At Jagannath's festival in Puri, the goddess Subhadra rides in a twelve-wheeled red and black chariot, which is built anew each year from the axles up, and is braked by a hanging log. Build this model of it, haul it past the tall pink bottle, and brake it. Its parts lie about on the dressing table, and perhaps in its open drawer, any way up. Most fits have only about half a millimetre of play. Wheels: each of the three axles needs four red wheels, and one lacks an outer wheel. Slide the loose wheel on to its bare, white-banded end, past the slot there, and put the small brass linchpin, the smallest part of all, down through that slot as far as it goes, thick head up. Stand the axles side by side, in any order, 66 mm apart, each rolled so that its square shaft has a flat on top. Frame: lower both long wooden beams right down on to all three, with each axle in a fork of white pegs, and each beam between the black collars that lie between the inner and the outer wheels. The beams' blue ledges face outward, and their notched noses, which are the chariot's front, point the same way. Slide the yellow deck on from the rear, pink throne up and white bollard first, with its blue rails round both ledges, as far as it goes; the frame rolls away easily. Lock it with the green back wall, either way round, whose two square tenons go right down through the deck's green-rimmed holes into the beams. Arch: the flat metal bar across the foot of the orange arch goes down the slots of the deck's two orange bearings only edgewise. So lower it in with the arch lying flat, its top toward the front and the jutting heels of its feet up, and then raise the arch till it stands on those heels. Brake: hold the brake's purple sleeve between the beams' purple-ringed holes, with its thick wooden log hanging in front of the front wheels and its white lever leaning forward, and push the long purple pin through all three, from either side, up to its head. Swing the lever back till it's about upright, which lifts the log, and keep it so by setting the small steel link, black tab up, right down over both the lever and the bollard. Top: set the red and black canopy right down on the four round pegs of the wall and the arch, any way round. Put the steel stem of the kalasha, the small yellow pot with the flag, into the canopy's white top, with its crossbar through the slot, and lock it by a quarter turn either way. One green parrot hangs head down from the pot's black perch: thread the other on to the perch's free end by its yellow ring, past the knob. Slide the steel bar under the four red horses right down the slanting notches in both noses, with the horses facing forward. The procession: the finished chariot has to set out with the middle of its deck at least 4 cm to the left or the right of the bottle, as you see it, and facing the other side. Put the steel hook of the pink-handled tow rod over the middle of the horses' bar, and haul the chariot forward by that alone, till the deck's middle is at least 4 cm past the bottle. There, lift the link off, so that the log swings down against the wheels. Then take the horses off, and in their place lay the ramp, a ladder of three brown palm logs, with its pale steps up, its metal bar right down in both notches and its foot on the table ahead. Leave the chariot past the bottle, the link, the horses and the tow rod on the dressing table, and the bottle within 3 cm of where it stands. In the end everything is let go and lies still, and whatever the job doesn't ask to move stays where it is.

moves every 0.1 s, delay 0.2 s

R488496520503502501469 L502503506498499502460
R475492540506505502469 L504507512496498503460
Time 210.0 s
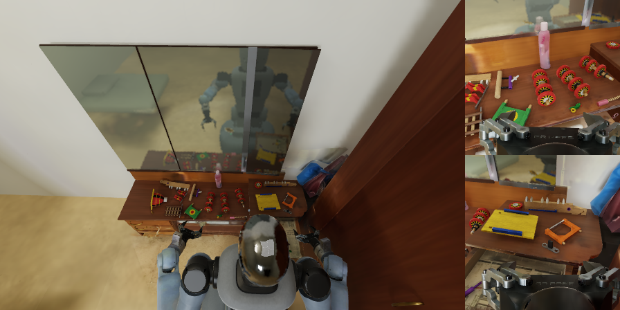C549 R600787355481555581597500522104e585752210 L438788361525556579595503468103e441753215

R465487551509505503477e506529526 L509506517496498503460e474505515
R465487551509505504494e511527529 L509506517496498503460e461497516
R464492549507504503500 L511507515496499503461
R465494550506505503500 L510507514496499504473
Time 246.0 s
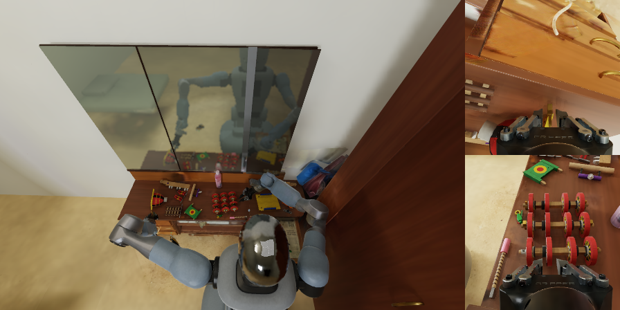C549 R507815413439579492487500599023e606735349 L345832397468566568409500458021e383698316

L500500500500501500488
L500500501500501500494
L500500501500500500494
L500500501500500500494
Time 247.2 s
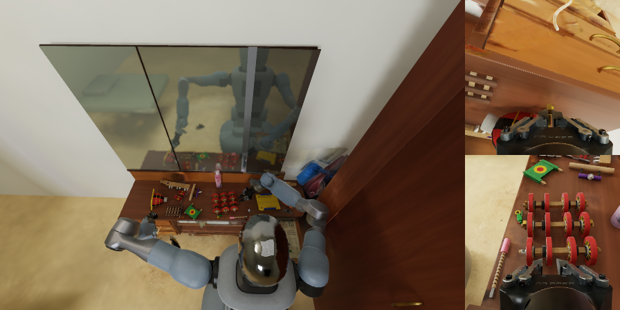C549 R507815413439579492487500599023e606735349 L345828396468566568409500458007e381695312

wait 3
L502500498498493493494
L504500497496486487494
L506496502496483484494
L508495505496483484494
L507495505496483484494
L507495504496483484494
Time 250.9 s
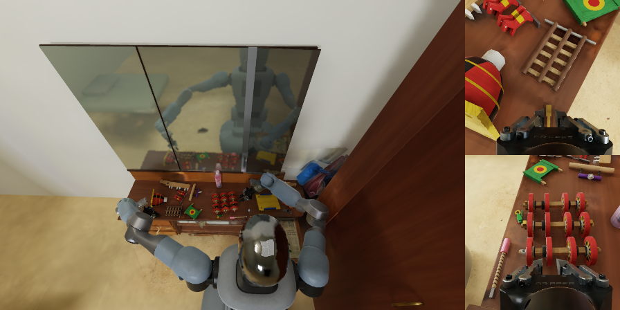C549 R507815413439579492487500599023e606735349 L360833391534592519548500412017e388714324

hold
L501500501496500508500
L501500501492500516500
L511496505491501517500
L512496503490502518500e501477503
L510497503490502518500e504485508
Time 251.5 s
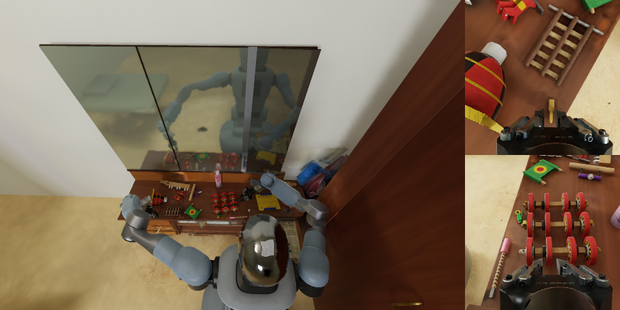C549 R507815413439579492487500599023e606735349 L357833391519598512549501413017e387707325

L513497506491501517500
L509498504490501518500
L507498502490502519500
L504498501490502519500
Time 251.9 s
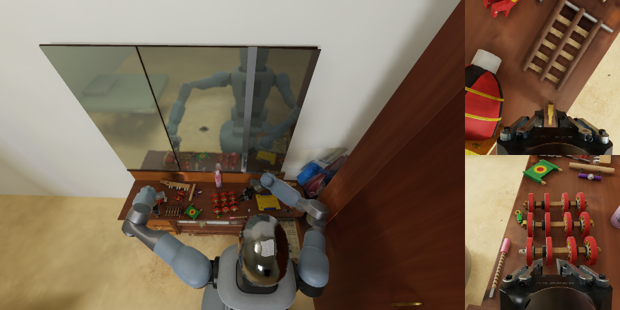C549 R507815413439579492487500599023e606735349 L359832391491600496549501413017e390701330

L505499501489501519500
L503499500490501517500
L501500499491501516500
L497499498494500512500
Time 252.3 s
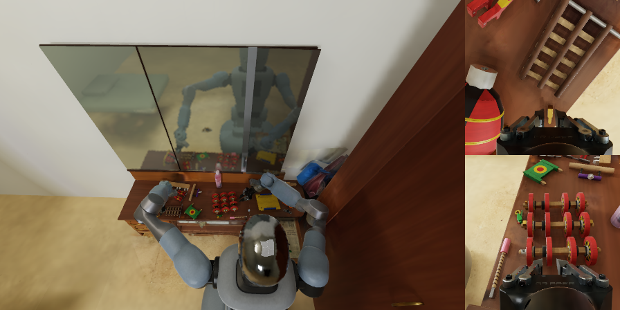C549 R507815413439579492487500599023e606735349 L362831393466592482548501412017e400700342

L499500500496501507500
L496499499498500504500
L497499499
L497500499
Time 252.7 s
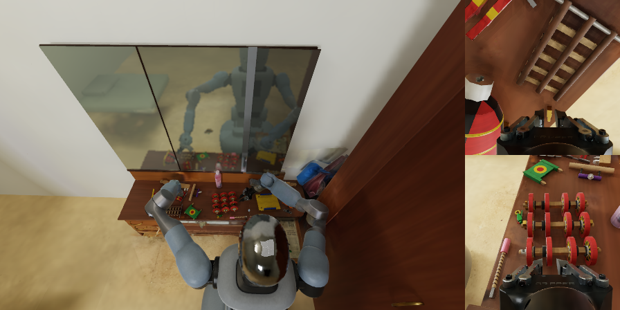C549 R507815413439579492487500599023e606735349 L362831393453585475547500412017e408703349

L498500499
hold
hold
hold
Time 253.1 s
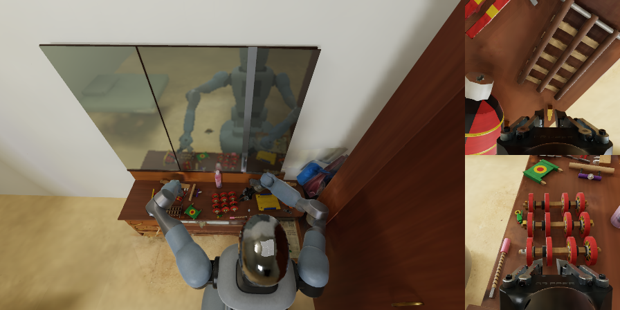C549 R507815413439579492487500599023e606735349 L362831392452584475547500412017e407703349

L497495491500505500500
L494490483500509500500
L494489477500510499500
L497489479500510499500
L495494470499515499500
L491498461499520499500e474473466
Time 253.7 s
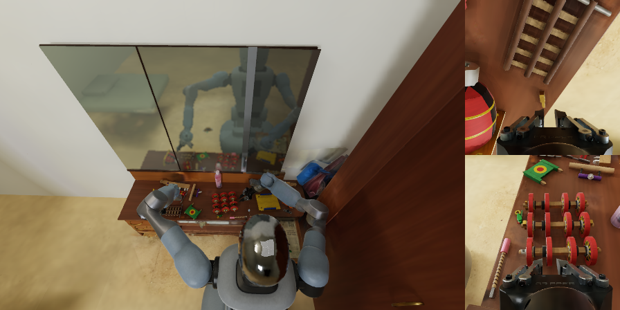C549 R507815413439579492487500599023e606735349 L358827386449584481536501407017e401696342

L494508459499517498500
L498512468499513498500
L499511480500509499500
L498509484500507499500
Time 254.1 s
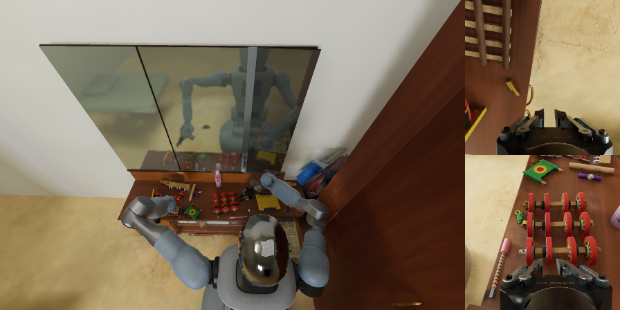C549 R507815413439579492487500599023e606735349 L354828373446584493513501401017e393688331

L499506490500505499500
L500504493500503499500e501497501
L501502498e503497504
hold
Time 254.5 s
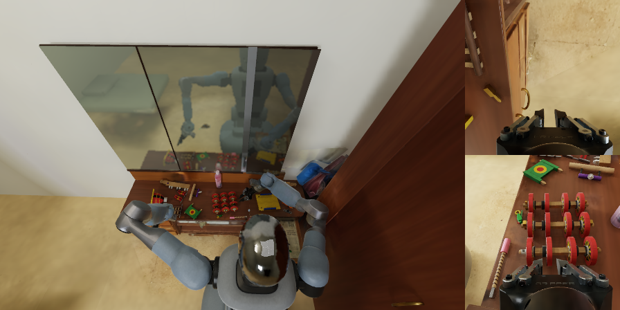C549 R507815413439579492487500599023e606735349 L352831367446584498504500400017e390688327

L502500500
L503500501
L502500501
hold
